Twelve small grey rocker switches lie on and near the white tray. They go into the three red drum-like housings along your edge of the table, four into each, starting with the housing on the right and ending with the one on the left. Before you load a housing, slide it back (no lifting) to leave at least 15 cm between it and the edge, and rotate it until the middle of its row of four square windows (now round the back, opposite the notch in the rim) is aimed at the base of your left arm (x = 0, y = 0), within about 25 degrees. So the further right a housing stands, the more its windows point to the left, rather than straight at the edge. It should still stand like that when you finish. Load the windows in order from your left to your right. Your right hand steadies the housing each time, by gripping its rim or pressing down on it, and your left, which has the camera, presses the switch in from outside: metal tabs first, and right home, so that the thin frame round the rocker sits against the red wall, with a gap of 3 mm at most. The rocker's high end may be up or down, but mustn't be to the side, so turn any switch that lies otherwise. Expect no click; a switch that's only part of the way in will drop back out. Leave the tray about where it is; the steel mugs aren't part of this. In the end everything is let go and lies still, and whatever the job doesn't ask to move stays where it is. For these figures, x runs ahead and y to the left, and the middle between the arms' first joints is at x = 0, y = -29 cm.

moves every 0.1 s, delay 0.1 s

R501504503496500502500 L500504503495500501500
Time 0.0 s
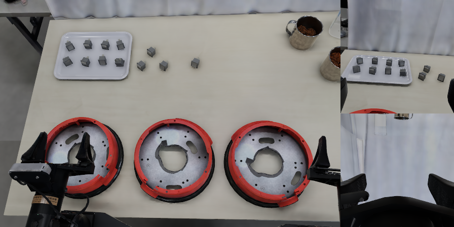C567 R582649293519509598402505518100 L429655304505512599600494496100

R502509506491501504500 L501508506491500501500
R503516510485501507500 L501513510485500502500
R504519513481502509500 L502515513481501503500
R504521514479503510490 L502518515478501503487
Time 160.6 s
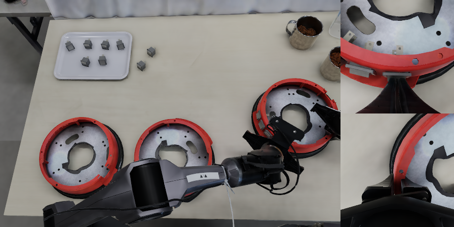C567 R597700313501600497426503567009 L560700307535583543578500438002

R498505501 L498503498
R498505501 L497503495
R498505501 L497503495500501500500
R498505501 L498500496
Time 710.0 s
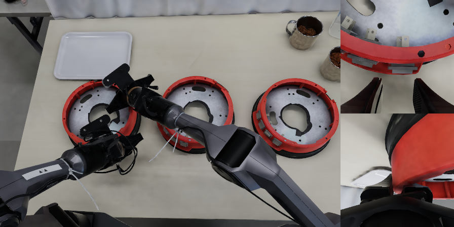C567 R449699353455571554423500436011 L448700305486595528588499548032

R501510498 L501500497
R501510498 L501500497
R501511498 L501500498
R500510498
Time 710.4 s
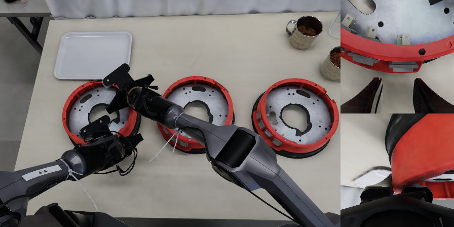C567 R449699353455571554423500436011 L448700305486595528588499548032

R501510498
R501510498
R501510498
R501510498
R501510498
R501510498
R501510498 L500500500500500500494
R501510498 L500500500500500500494
R501510498 L500500500500500500488
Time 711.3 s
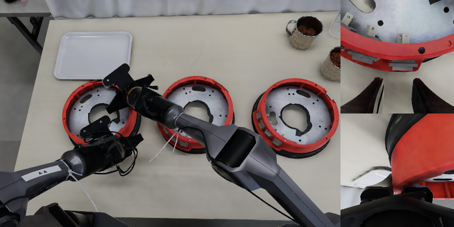C567 R449699353455571554423500436011 L449700305486595528587499549027

R501511498 L500500500500500500488
R501511498 L500500500500500500488
R501510498 L500500500500500500490
R501511498 L500500500500500500492
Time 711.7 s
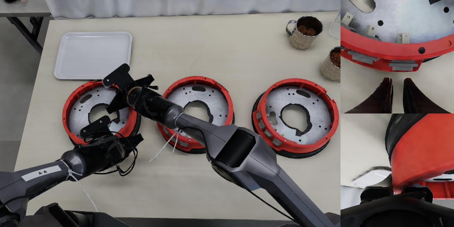C567 R449699353455571554423500436011 L449700305486595528587499549008

R501510498
R501510498
R501510498 L500500500500500500505
R501511498 L500500500500500500505
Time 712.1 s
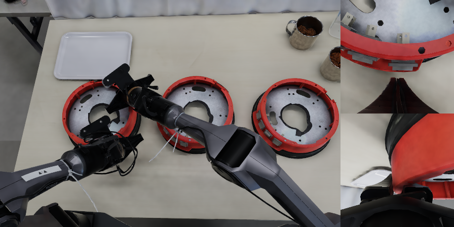C567 R449699353455571554423500436011 L449700305486595528587499549001

R501511498 L500500500500500500505
R501510498 L501500502501499500505
R501510498 L503500504501498500505
R501510498 L502500505501498500505
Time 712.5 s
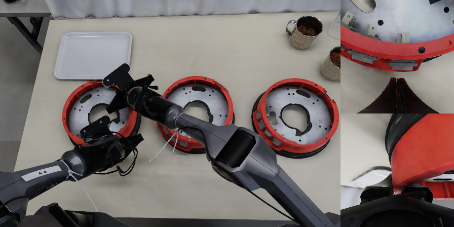C567 R449699353455571554423500436011 L449700304486595528586498550001

R501511498 L500500507
R501510498 L499500508
R501510498 L498501509
R501510498 L498501509
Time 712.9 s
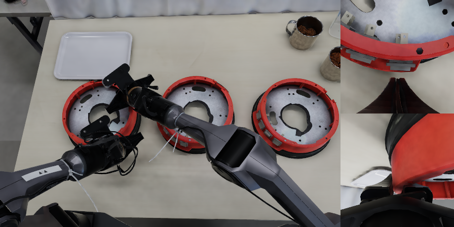C567 R449699353455571554423500436011 L449700305487595528586497552001

R501510498 L497501509
R501510498 L498501508
R501510498 L498501507
R501510498 L501501504
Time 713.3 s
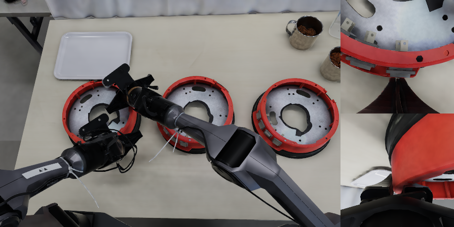C567 R449699353455571554423500436011 L448700306487595528586497552001

R501510498 L502500500
R501511498 L503500498
R501511498 L502501499
R501511498
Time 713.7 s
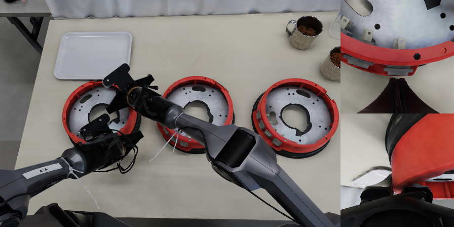C567 R449699353455571554423500436011 L449700306487595528586496551001

R501510498
R500510498
R501510498
R501510498
